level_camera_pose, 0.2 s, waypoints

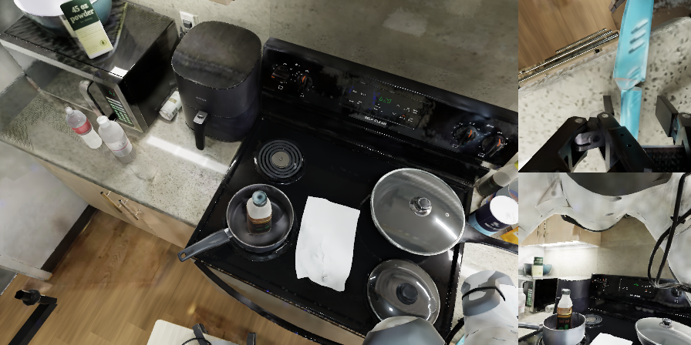R 600 1025 45, -1 100 0, -66 -1 75, 45. Camera 1036, 0 89 46, 100 0 0
R650756261499600500434499575045

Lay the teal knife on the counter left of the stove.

R650756261499600500434500575006
